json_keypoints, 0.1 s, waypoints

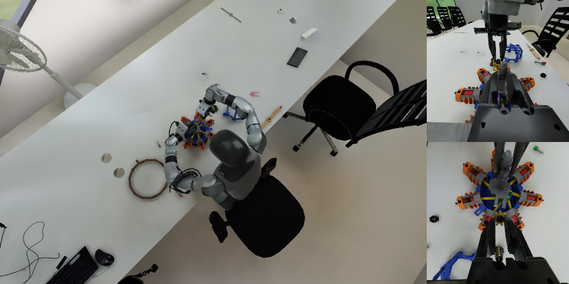R 337 -101 127, -10 50 -86, 97 23 1, 13. L 324 -20 145, 5 -97 -25, -100 -5 0, 13. Camera -76 196 1235, 23 -20 -95, -68 -74 -1
{"right": {"points": [349.3, -160.8, 230.1, 321.2, -104.9, 126.4, 352.9, -97.5, 126.9]}, "left": {"points": [318.2, 95.9, 175.1, 307.6, -21.0, 145.2, 340.3, -19.4, 145.2]}}

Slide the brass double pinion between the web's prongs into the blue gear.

{"right": {"points": [348.7, -160.9, 224.2, 325.7, -104.1, 120.5, 345.3, -99.7, 120.5]}, "left": {"points": [317.5, 94.9, 176.7, 314.0, -21.3, 145.3, 334.0, -20.2, 145.2]}}
